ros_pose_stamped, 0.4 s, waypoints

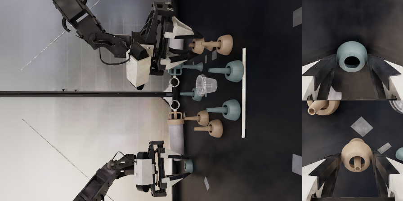R 129 -109 39, 0 1 -100, 70 72 0, 37. L 269 209 16, 0 0 -100, -26 97 0, 36. Camera -311 7 198, 99 2 -14, -14 0 -99
right_pose: {position: {x: 0.1293, y: -0.1086, z: 0.0385}, orientation: {x: -0.377, y: -0.926, z: -0.003, w: 0.002}}
right_gripper: {position: 0.0365}
left_pose: {position: {x: 0.2687, y: 0.2088, z: 0.0161}, orientation: {x: -0.130, y: 0.991, z: -0.001, w: 0.001}}
left_gripper: {position: 0.0363}

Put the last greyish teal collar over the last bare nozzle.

right_pose: {position: {x: 0.1300, y: -0.1087, z: 0.0230}, orientation: {x: -0.377, y: -0.926, z: -0.003, w: 0.002}}
right_gripper: {position: 0.0255}
left_pose: {position: {x: 0.2683, y: 0.2088, z: 0.0165}, orientation: {x: -0.129, y: 0.992, z: 0.000, w: 0.002}}
left_gripper: {position: 0.0267}
